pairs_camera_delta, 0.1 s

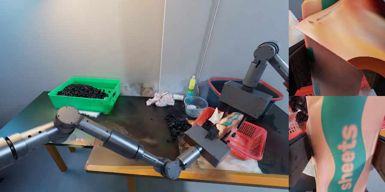R 384 109 603, 0 84 55, 57 45 -69, 58. L 333 145 589, 81 -32 48, 58 46 -67, 45. Base. Camera 606, 0 -83 -55

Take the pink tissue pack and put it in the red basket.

R: position x=-1 y=+0 z=+1 rotation rx=+0.1 ry=-0.1 rz=+0.1 grip=-13 | L: position x=+1 y=+1 z=-1 rotation rx=+0.2 ry=+0.1 rz=+0.2 grip=-6 | base forward=+0 left=+0 turn_left=+0.0
